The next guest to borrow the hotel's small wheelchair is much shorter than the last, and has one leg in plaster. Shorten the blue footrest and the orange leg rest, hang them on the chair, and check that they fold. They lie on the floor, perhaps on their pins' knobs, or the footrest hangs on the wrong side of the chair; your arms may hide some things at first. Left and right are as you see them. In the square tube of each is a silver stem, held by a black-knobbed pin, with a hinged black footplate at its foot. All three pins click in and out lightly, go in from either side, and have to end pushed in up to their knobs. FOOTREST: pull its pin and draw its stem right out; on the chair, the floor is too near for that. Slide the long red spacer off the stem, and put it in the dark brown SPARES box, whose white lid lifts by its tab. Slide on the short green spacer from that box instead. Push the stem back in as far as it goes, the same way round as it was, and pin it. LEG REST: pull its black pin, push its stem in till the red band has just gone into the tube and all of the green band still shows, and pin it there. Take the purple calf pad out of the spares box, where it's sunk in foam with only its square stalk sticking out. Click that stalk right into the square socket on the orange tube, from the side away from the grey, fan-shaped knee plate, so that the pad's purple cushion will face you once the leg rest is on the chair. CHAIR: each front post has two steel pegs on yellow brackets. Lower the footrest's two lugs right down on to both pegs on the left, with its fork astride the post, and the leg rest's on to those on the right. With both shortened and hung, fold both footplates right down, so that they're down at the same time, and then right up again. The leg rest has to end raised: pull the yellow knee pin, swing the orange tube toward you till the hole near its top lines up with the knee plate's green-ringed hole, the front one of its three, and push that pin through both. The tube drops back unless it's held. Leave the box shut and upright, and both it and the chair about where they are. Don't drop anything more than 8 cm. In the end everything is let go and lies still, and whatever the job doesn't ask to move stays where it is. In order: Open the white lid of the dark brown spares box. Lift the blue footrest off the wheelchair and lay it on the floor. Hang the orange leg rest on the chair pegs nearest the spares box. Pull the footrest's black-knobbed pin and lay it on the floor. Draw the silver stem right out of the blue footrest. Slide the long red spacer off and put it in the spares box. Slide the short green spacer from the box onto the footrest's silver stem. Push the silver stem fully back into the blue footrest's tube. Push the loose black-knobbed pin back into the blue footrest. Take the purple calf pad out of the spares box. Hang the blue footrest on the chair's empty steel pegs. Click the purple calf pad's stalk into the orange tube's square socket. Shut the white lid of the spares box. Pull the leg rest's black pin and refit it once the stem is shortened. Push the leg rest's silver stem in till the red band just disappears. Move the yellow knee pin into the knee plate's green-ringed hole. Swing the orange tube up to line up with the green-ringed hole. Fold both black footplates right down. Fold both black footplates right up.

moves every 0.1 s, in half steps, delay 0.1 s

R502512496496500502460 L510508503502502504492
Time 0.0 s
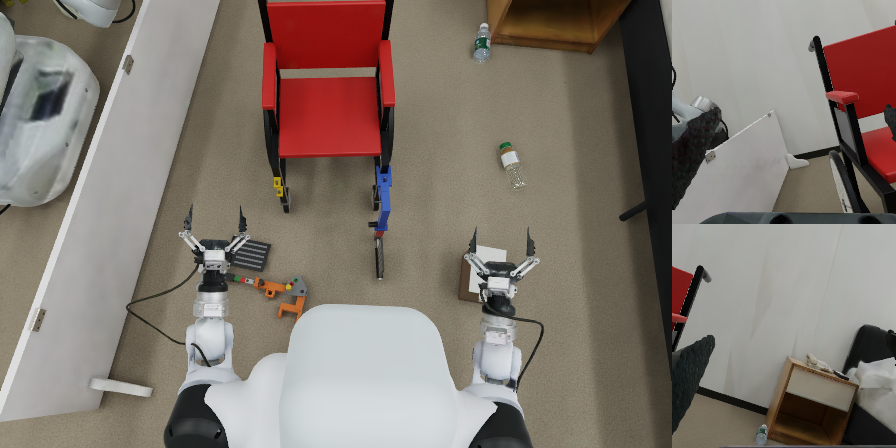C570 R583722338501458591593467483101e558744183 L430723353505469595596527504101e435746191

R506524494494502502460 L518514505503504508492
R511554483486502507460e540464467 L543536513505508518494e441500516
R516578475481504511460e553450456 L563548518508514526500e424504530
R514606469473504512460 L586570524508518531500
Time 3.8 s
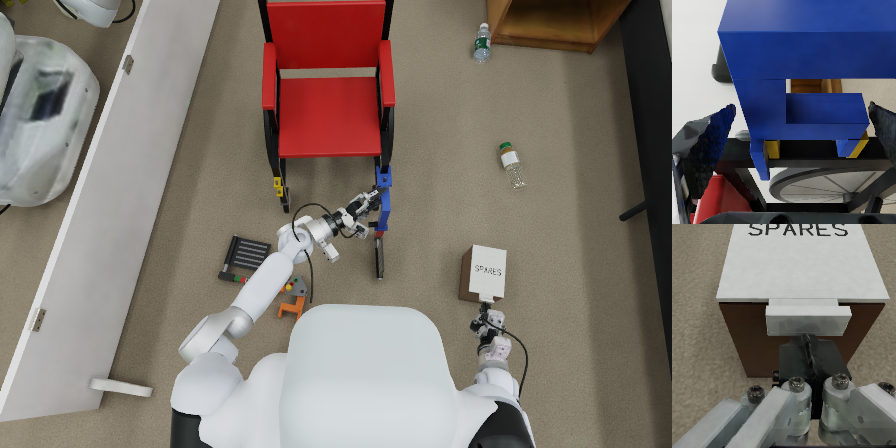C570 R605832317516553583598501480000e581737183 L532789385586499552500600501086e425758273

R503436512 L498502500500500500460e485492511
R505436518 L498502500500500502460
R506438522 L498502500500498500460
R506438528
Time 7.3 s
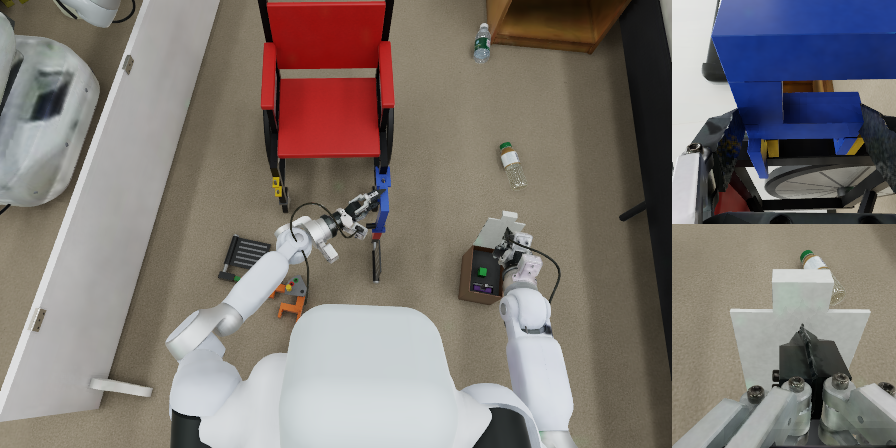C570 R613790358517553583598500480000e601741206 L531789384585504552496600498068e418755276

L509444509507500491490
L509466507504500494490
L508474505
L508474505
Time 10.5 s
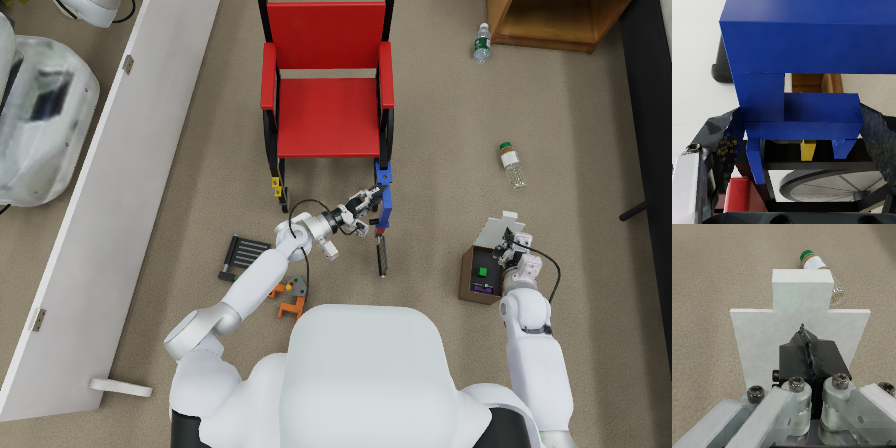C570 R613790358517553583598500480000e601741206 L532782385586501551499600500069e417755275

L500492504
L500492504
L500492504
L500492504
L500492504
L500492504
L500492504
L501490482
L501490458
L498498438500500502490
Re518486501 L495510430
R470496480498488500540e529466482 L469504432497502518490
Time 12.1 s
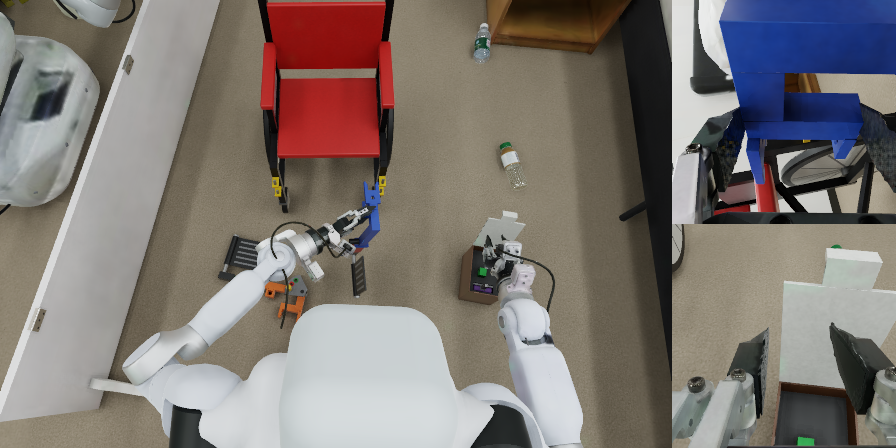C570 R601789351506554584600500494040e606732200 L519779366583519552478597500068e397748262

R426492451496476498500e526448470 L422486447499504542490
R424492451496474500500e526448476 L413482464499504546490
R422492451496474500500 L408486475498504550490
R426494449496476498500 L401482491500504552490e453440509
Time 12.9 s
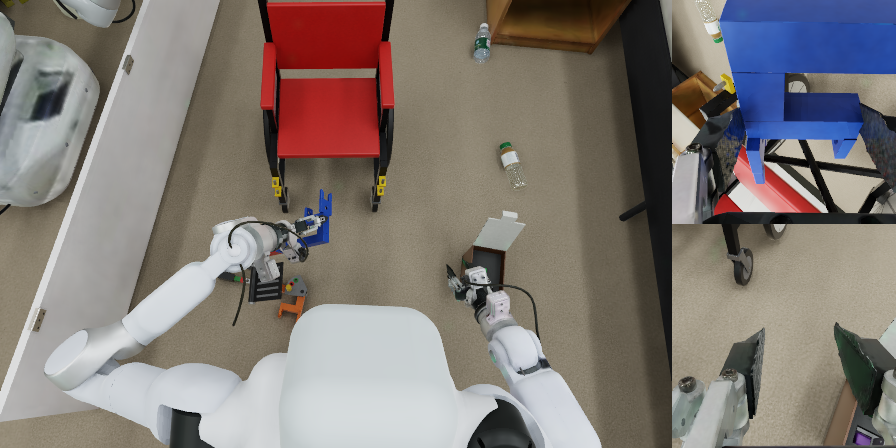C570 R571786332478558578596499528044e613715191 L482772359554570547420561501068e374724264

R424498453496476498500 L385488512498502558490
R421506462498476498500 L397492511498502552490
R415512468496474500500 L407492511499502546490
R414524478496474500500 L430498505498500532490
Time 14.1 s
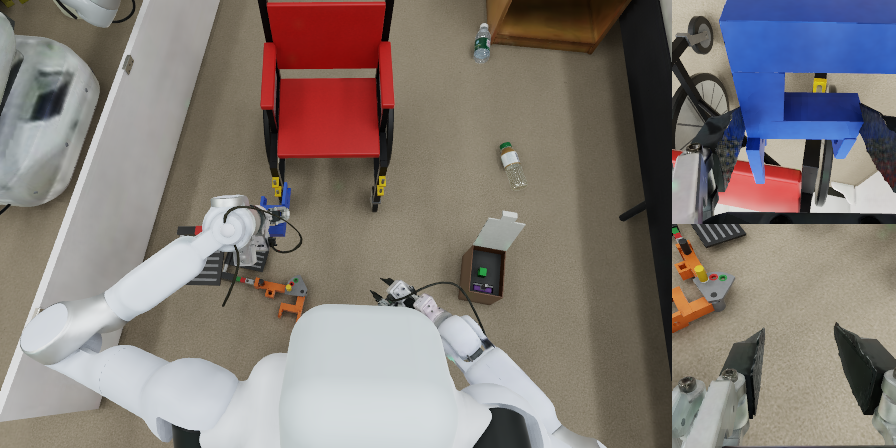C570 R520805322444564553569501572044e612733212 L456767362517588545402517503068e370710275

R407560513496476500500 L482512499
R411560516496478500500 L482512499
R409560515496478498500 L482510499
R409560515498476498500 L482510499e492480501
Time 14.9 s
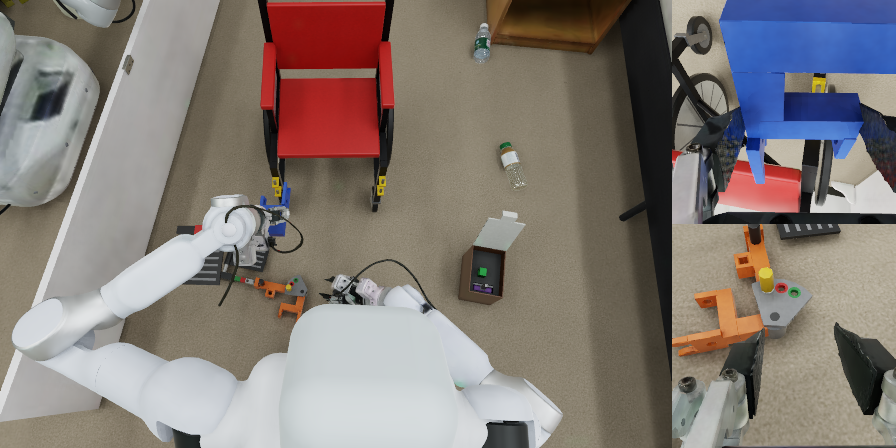C570 R482828326431566528541504591044e592754240 L456767362517588545402517504068e369705276

R411562514496478498500 L482510499
R421558512496478498500 L482510499
R431550515498480498500 L482510499e494484498
R455538509498488498500 L482510499e494482500
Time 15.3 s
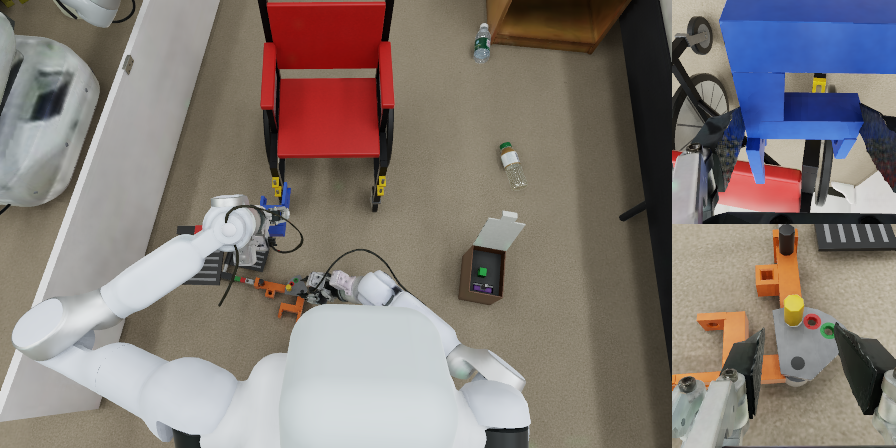C570 R465839328427567516526506596044e579759254 L456767362517588545402517504068e369705277

R472526506498492498500 L482510499
R490514503 L482510499
R496504506 L482510499
L482510499
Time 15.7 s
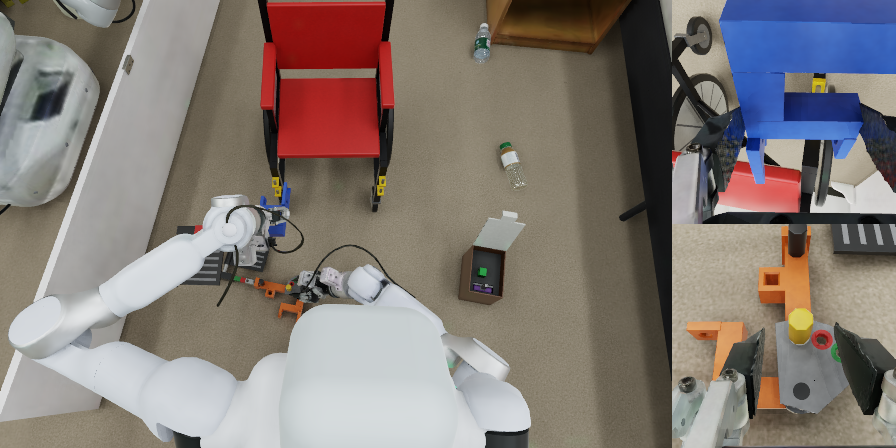C570 R460843329427567511522507597044e573759260 L456767362517588545402517504068e369703277

L482510499
L482510499
L486508499
L492506499
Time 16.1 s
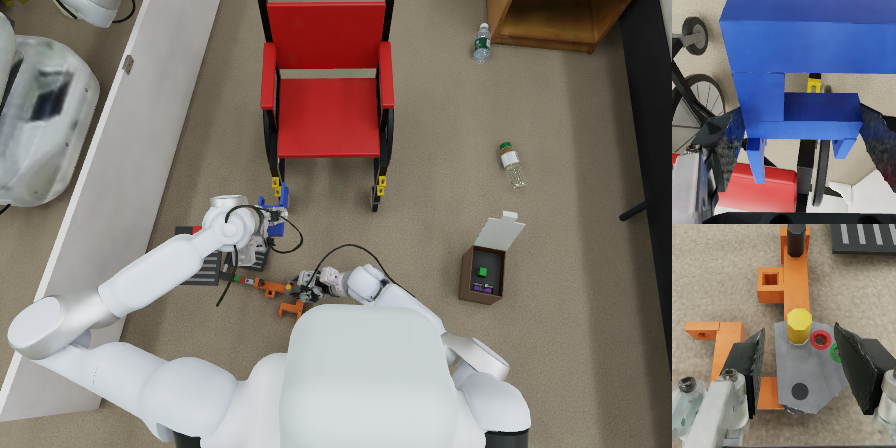C570 R460843329427567511521507597044e573759260 L454767362516588545401516503068e369703277

L496504500
hold
hold
hold
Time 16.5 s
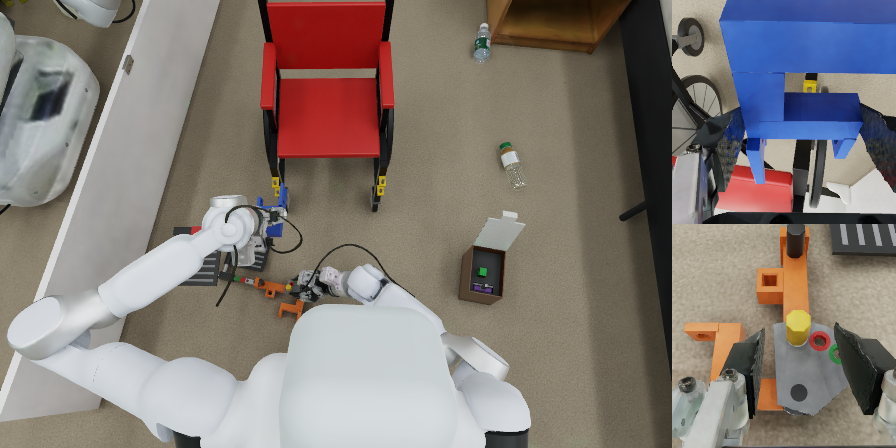C570 R459843329427567511521507597044e572759260 L453768362515588545401515502068e369703277

hold
R488504495502500500522
R475508492502500498522
R465512488502500498516
R465514486502498500505
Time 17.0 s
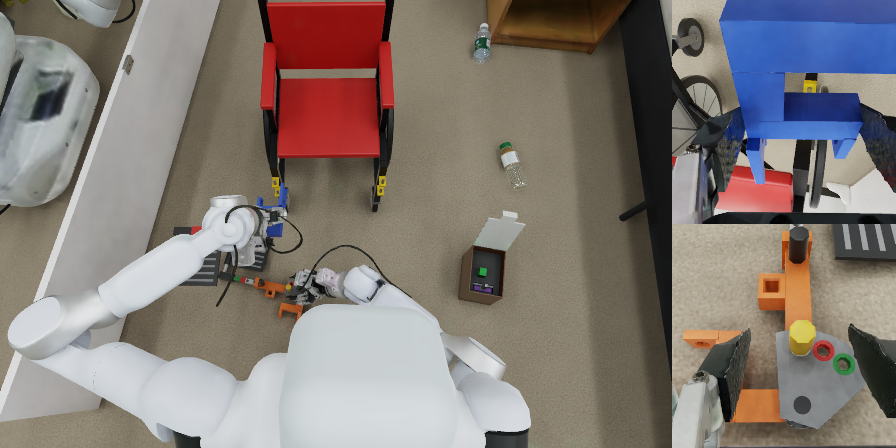C570 R457844329427568512521506598061e571760260 L453768362515588545401515502068e369703277

R453536493
R442556504e436500535
R450552506e443496538
R470542506
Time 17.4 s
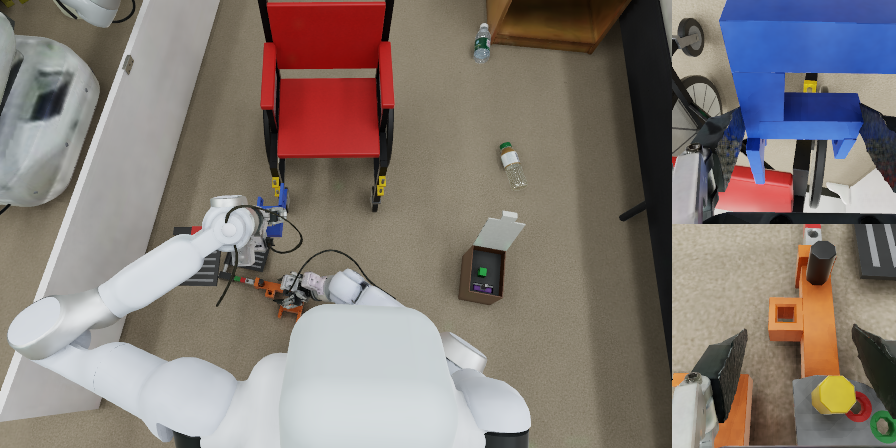C570 R446850328427567512520505598066e561761264 L453768362515588545401515502068e369703277

R490526505498502498460
R498510502498502498460
R502502502500500498460
R502502502500500500460
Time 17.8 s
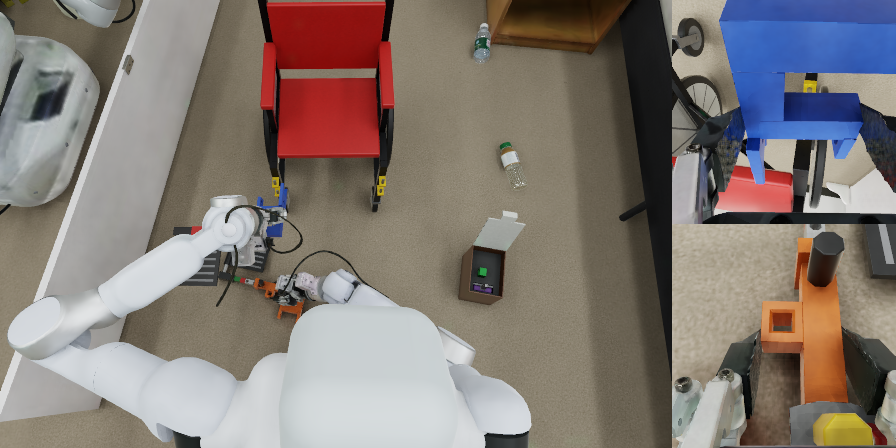C570 R443854329427568512521505598046e556760267 L453768362515588545401515502068e369703277

R502502502500500500460
R502502500500502500460
hold
hold
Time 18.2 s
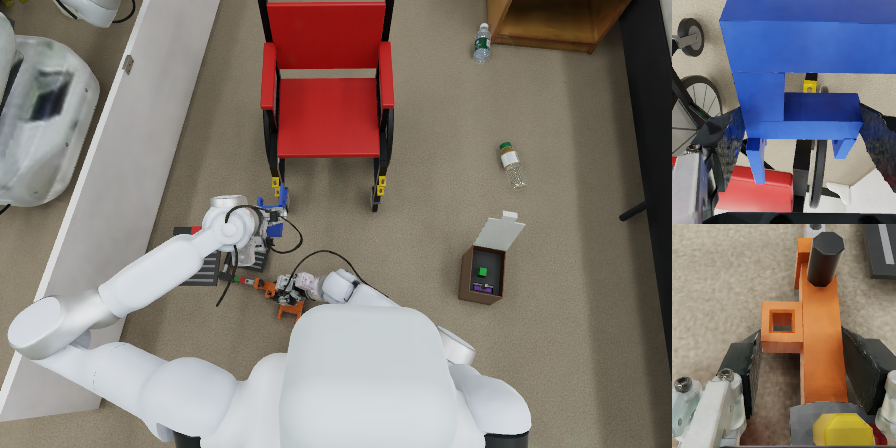C570 R443854329427568512520505598046e556760267 L453768362515588545401515502068e369703277

hold
hold
R502482500
R502464500
R496448502
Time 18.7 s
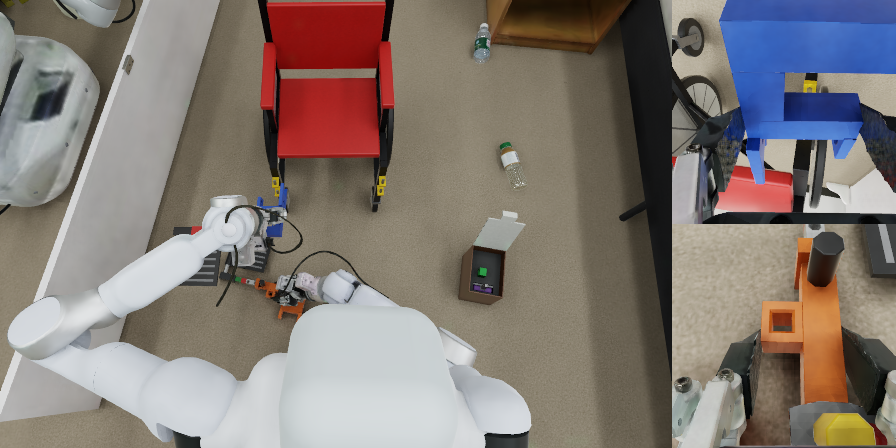C570 R444854329428569512521505598046e557760266 L453768362515588545401515502068e369703277

R488436505e531492514
R486452505e521492515
R490476507
R490488505
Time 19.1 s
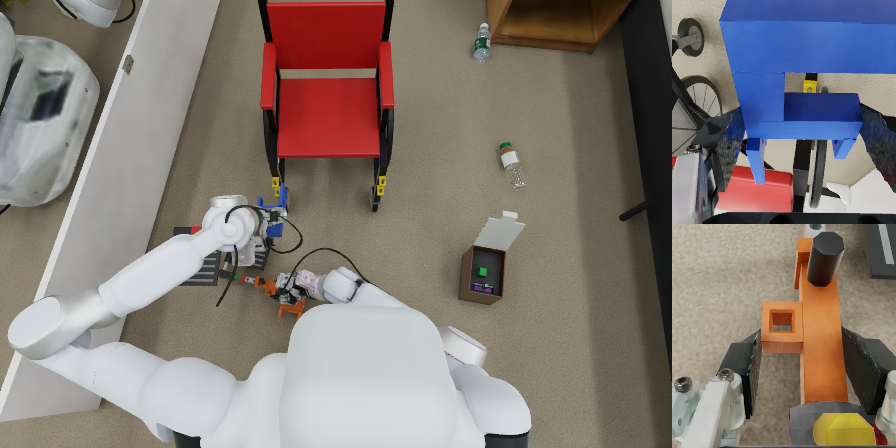C570 R444847328428569512522506597046e562759267 L453768362515588545401515502068e369703277

R492490505
R492490505
R492490505
R492490505
R492490505
R494492502
R494494500
hold
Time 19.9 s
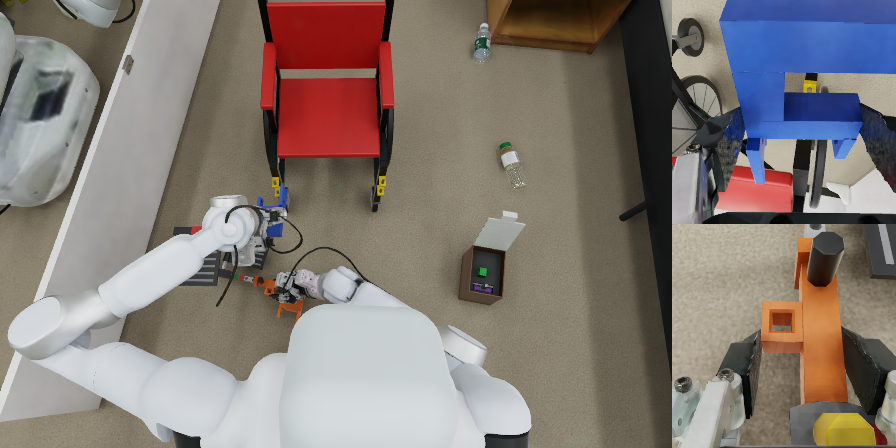C570 R444846329428568512521505598046e562759267 L453768362515588545401515502068e369703277

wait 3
R506492502506494500490
R514486505510490499490
R537468515522478498490
R556454520532468496490
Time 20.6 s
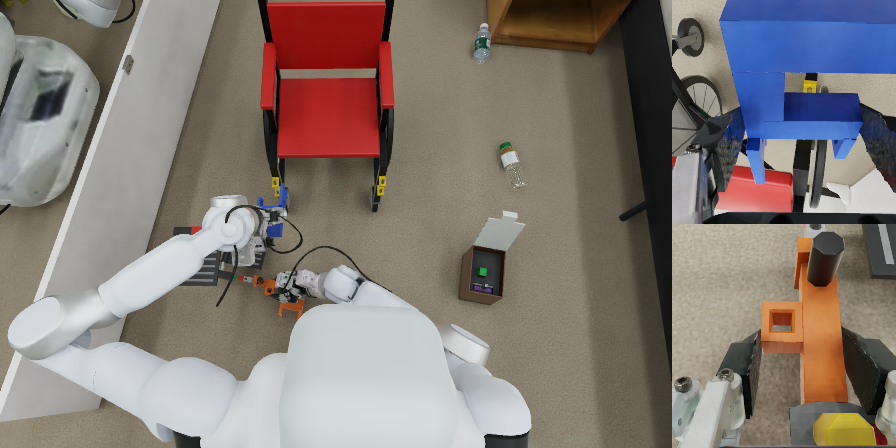C570 R445843329427567511515500599046e566758269 L453768362515588545401515502068e369703277

R570438527542460495490
R574430529548456497490
R572432529550454496490 Le496488500
R568438527548454497490 Le496486502
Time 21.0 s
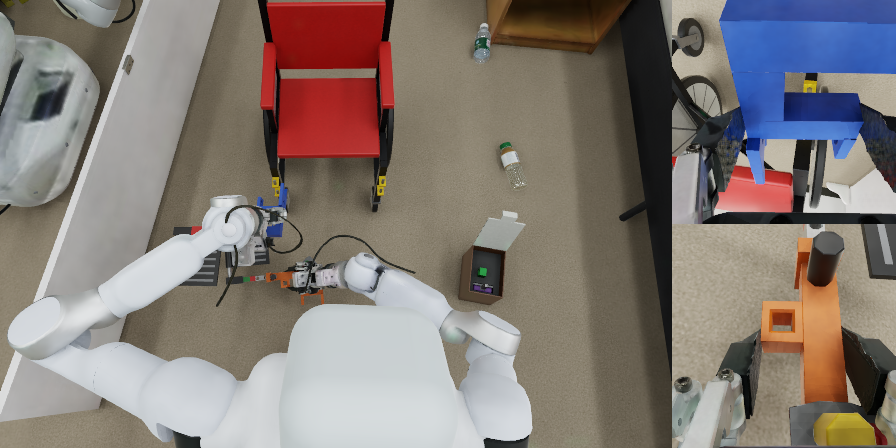C570 R458831334426566510486470594046e581751275 L454768362515588545401515503068e369703277

R554450522546454497490 L498496502
R543464519548456495490
R533476516548456495490
R529480512546456497490
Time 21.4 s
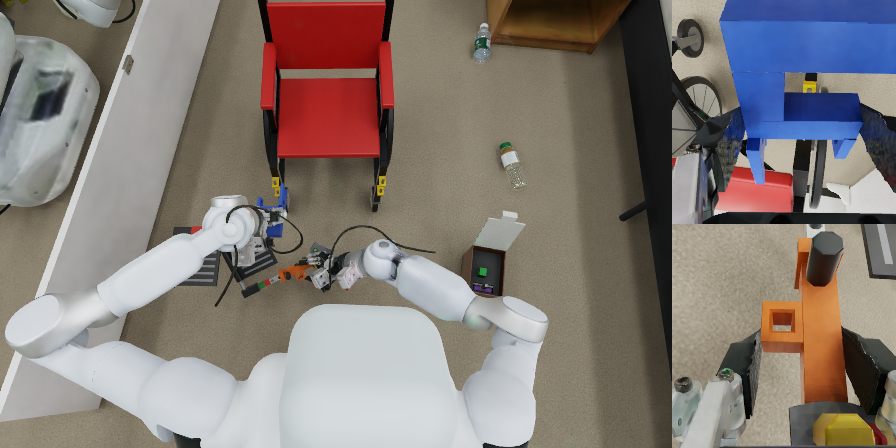C570 R468822337425565507456442569046e592742281 L453768362515588545401515503068e368702277

R527482516544458497490
R529484518544458497490
R528482520546458497490
R530482522546458497490
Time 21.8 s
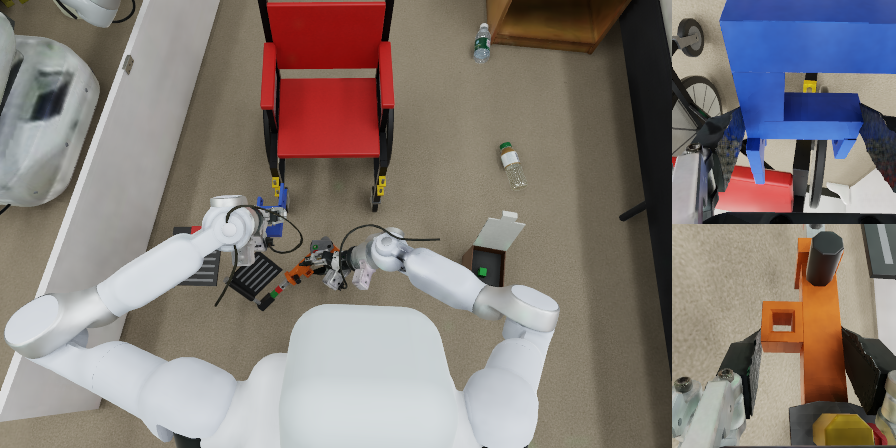C570 R472819339424565503438427529046e596735286 L453768362515588545401515503068e368701277

R530482520546458497490
R528480522544458497490
R530480522544458497490 Le496488502
R528478526546458497490e515442541 Le496486502
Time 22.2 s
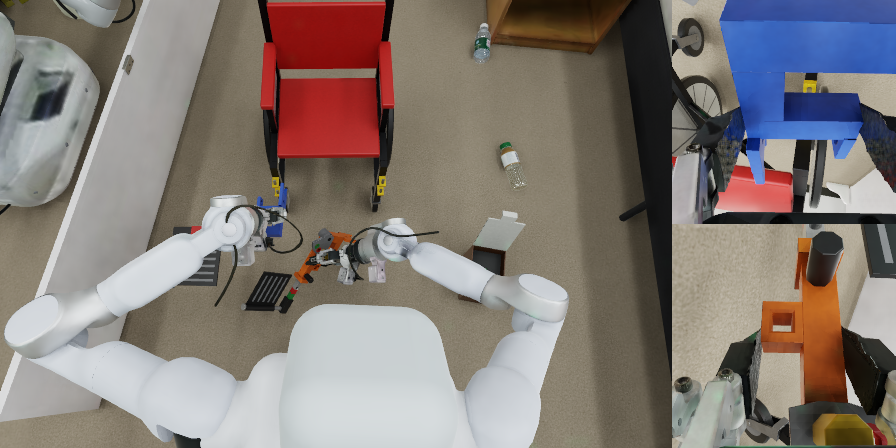C570 R477815342425566500435426482046e599728291 L453768362515588545401515503068e368701277

R530480526546458497490e513436543
R530480526546456497490
R538480523544458497490 L529540490500500502490
R546478525544460497490 L557580482500502506490
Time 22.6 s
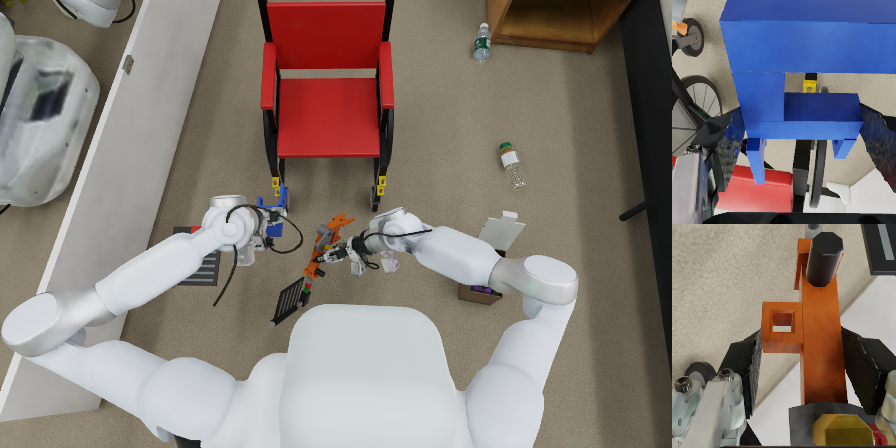C570 R482811345427568498446441440046e601718298 L454768363514588546401515502068e369701279

R570476525542462497490 L578608464496506506490
R586474522538464497490 L570604469499504508490
R604474521538466497490 L566602473499502508490
R610472520538466497490 L570602471499504508490
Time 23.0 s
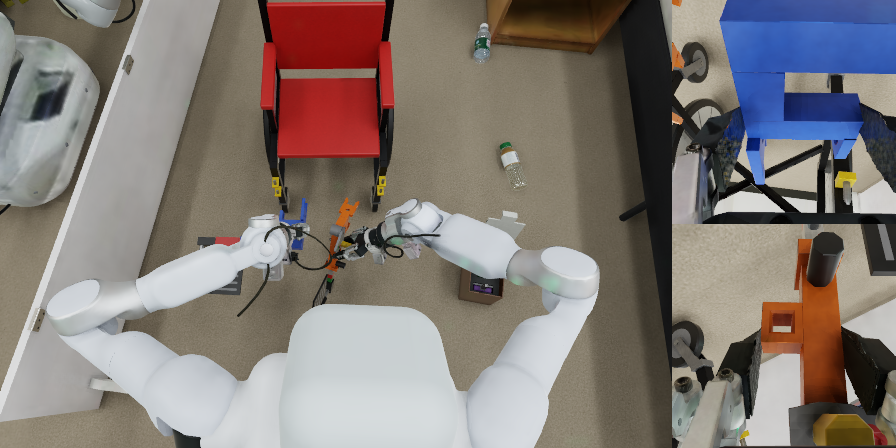C570 R496807348429570498467463413046e607708298 L468787358511588546401510504068e378714286

R614472520536468497490 L568602471499504508490
R614474520536468497490 L568602471499502508490
R612474522534468498490 L566604473499502508490
R608476524532470498490 L566604473499504508490
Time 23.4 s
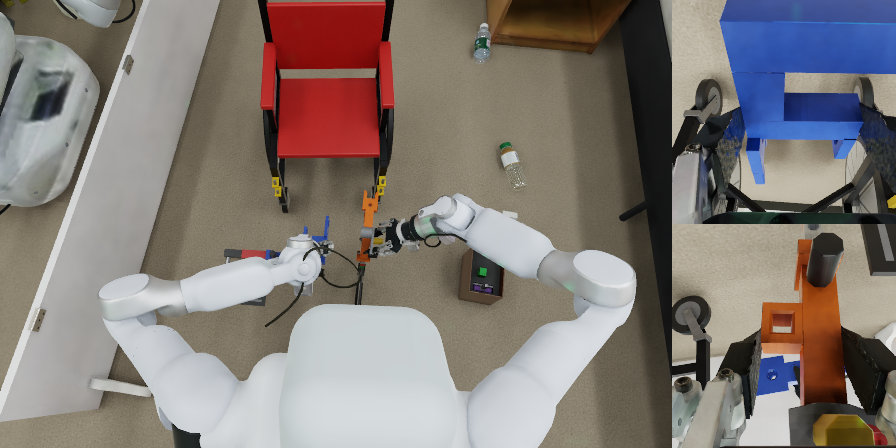C570 R517802351431572498490488401046e616699293 L482807354508588546400505507068e391728292

R571484545522484498490 L556594476499502508490e572562501
R534492560510496499490e489508511 L551584478499502508490e568556497
R508496562e476518524 L533558484498500506490
R502496560 L519538491
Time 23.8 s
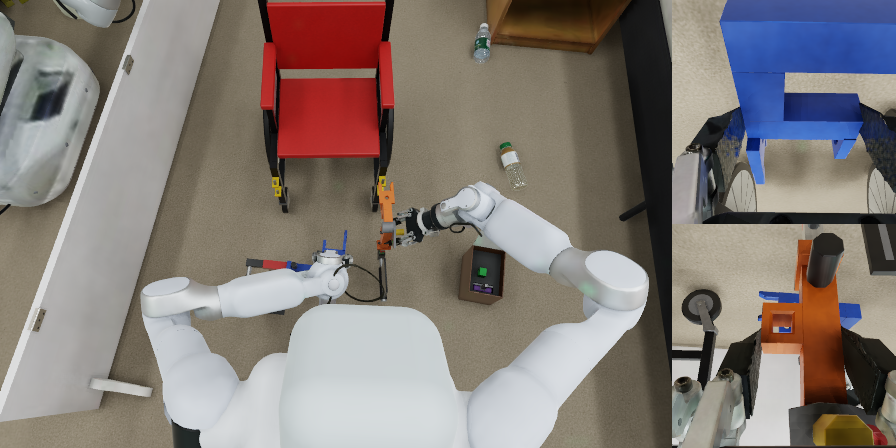C570 R528799358432573499502500400046e617696292 L494824349504589546400501509068e405739293

R507500544 L506518498
R506498530 L504508496
R505498516 L502502496
R503498510 L502500496
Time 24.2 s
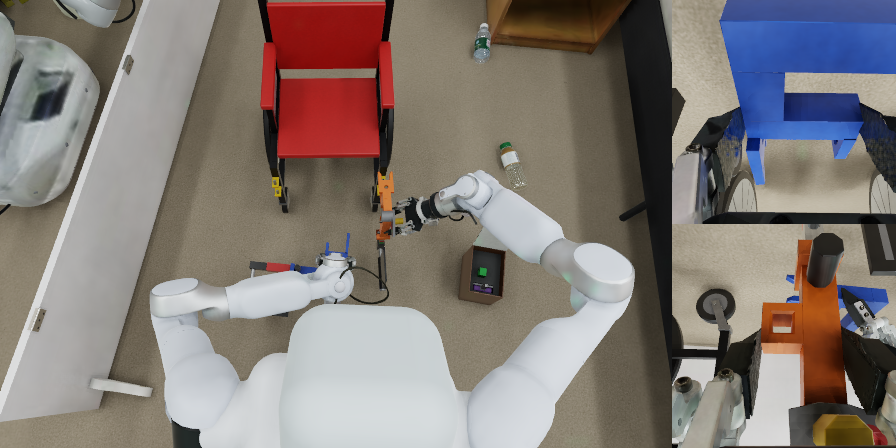C570 R528799365432573499502501400046e614698296 L495827349503589546400499508068e408741293

R502496506 L502502496
R504496504 L502502496
R504496504 L502500496
R504496504 L502500496
R504496506 L502502496
R504496506 L502502496
R504498504 L502502496
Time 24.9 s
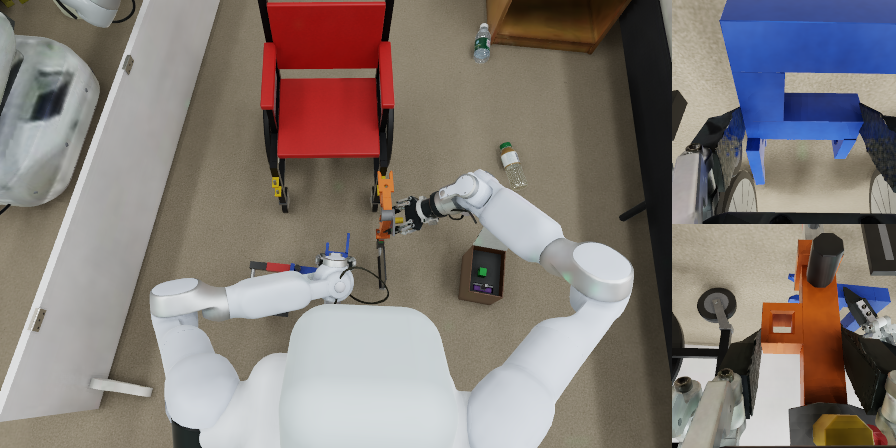C570 R528799365432573500502501400046e613698296 L495827349503589546400499508068e408741293

R502498504 L502502496
R502498504 L502500496
R502498504
R502498504
R502498504
R504500502
hold
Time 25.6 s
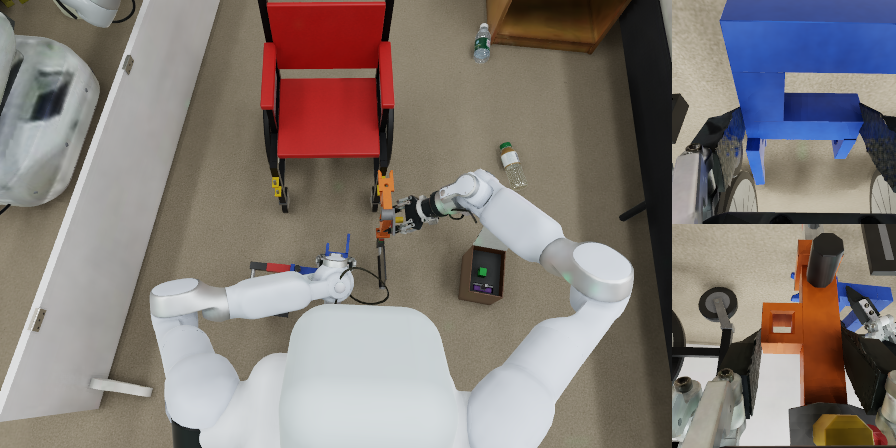C570 R528799366431573500501501400046e614698296 L495827349503589546400499508068e408741293

hold
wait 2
R494504502498500500490 L504512500
R488508505496502500490 L506522500
R489508515 L508550497
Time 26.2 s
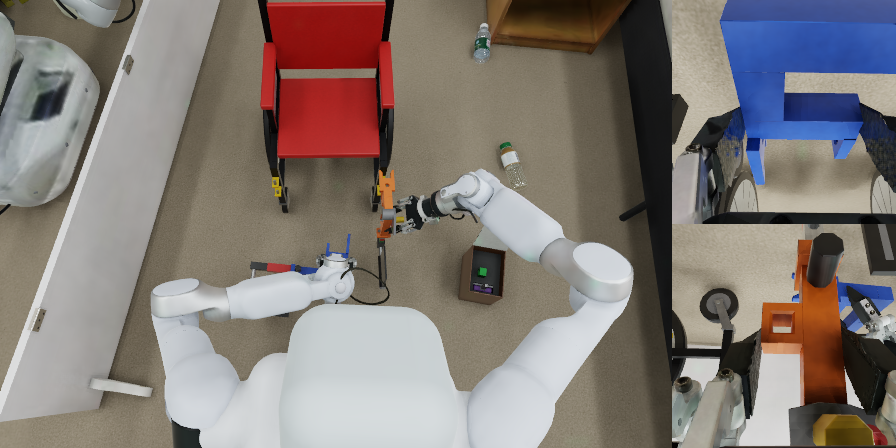C570 R529799366431573500501500400046e613698297 L496828349503589546400500508068e409741293

R494504525 L508572497498502500490
R498502534 L510594495
R498502534 L508604499
R500506524 L504586500
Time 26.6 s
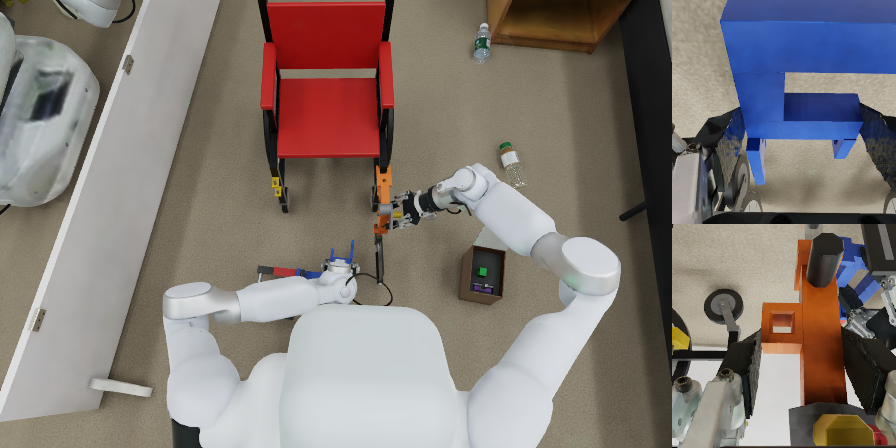C570 R527800371431573499501499400046e609700300 L500843348505589545400501510068e414745292

R501510510 L494564498
R500508500 L490538505
L494528502
L498514502
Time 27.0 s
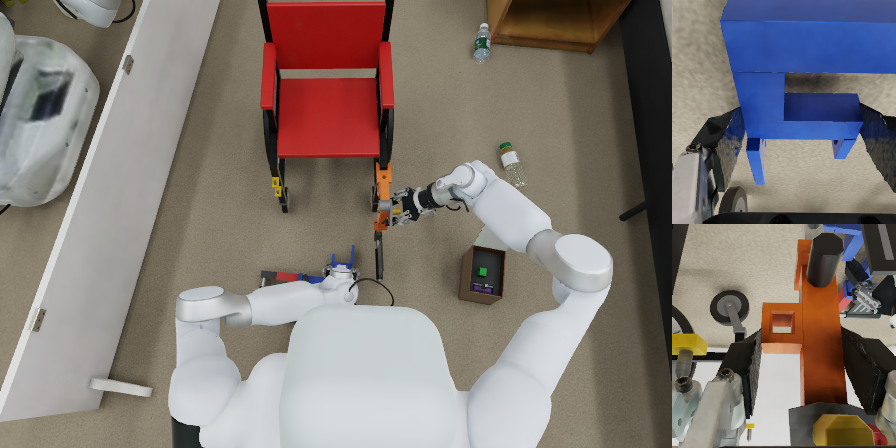C570 R527801373431572499500500400046e608701301 L500854348504589545400500509068e419748290

L498506502
hold
hold
R498502500 L500500502500500500519
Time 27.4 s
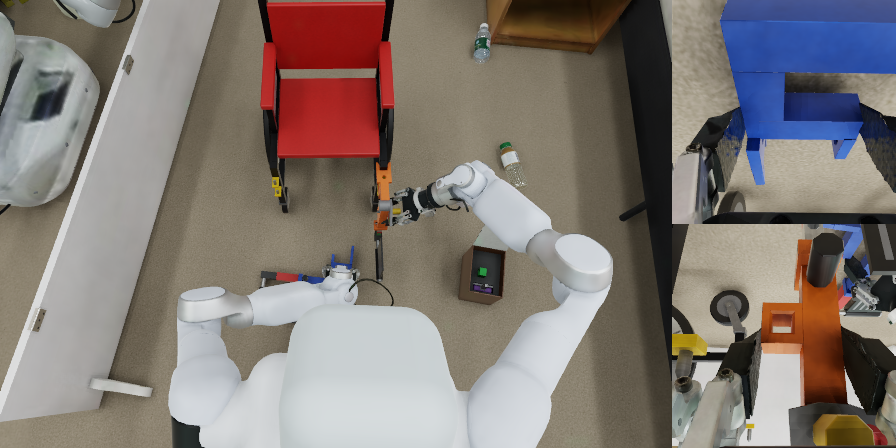C570 R527801373431572499500500400046e607701301 L499855348504589545400500509068e419748290

R494504500500500502490 L500500502500500500519
R496510500 L497472486498498498517
R498516500 L494442472496496496506
R498520502 L490440475487486487460
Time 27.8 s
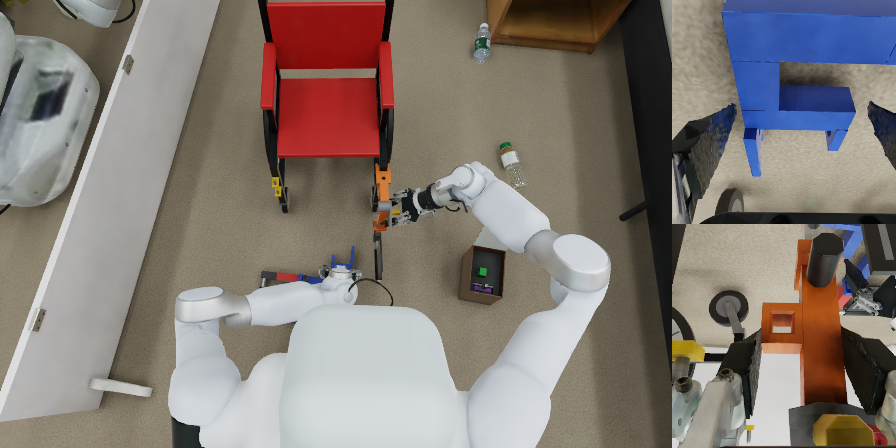C570 R527803373431572499500500400046e607702301 L498852346503590544400499508085e417748290

R498520502 L487454481480474477460
R498522500 L471464492478466474462
R500524500 L467468490476466472480
R500526500 L470470494474466470491
